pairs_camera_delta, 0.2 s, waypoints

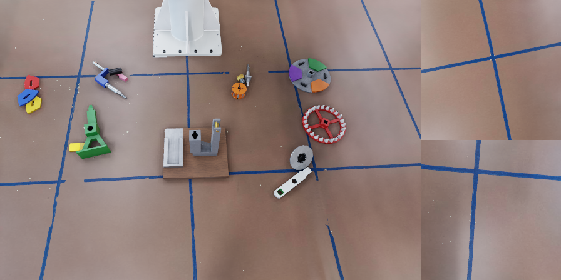R -894 -81 691, -11 39 92, -99 7 -15, 87. L 768 -163 734, -1 51 86, -99 -13 7, 88. Camera 804, 4 -43 -90

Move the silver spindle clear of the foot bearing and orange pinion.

R: grip=+1 | L: position x=-13 y=+5 z=+3 rotation rx=+0.6 ry=+1.1 rz=+0.5
